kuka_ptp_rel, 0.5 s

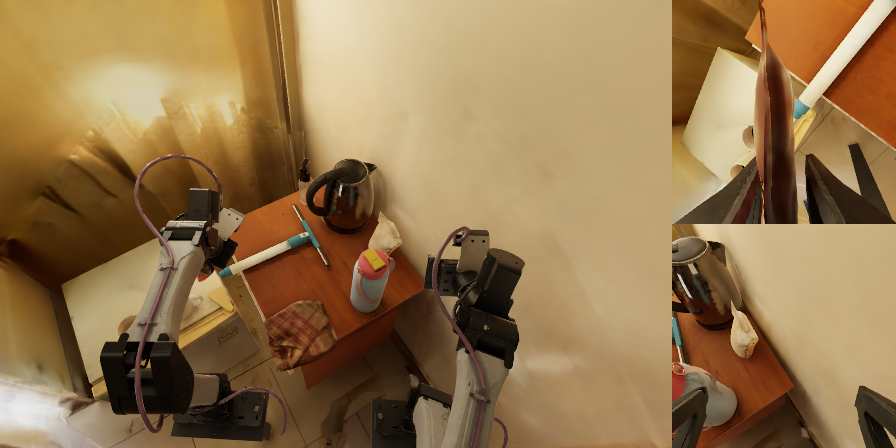R joints -18 50 59 -45 -17 -10, 273 -267 309, 82 3 -57, 2 -100 -2, 90. L joints 3 81 70 -55 -8 28, 326 270 202, 39 16 -91, -33 -90 -30, 25. Camera -96 -27 1000, 54 1 -84, 5 -100 2

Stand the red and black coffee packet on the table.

L: PTP_REL {A1 -12.11, A2 -2.12, A3 -2.40, A4 0.50, A5 0.32, A6 0.70}
L: GRIP(0.0)
